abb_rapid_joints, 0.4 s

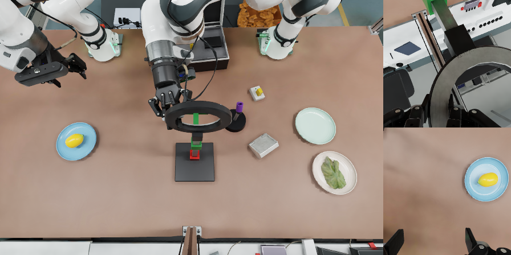R joints 50 -22 -31 -125 -11 105 3, 440 -416 365, 0 1 -100, 35 -94 -1, 89. L joints -29 43 -44 -72 103 102 106, 635 -38 436, 94 16 -30, -2 91 42, 30. Camera 820 19 943, -33 -1 -94, 0 100 -1
T_ROB_R: MoveAbsJ [50.0,-22.1,-31.3,-125.4,-10.6,105.5,3.2], vmax, fine, tool0;
T_ROB_R: g_MoveTo 88.8;
T_ROB_L: MoveAbsJ [-29.4,42.5,-44.3,-71.5,103.0,102.1,106.1], vmax, fine, tool0;
T_ROB_L: g_MoveTo 30.0;

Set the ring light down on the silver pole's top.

T_ROB_L: MoveAbsJ [-29.4,43.3,-43.8,-72.7,103.9,102.2,104.0], vmax, fine, tool0;
T_ROB_L: g_MoveTo 0.0;
